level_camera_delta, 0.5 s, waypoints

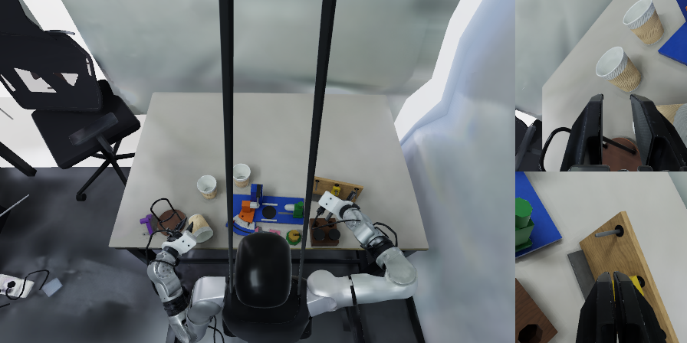R 226 906 438, -28 58 76, 52 -57 63, 0. L -235 904 351, 29 25 92, 65 66 -39, 20. Camera 1061, -1 86 51, 100 2 0

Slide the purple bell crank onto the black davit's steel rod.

R500500500500500500500 L405554487492447449507
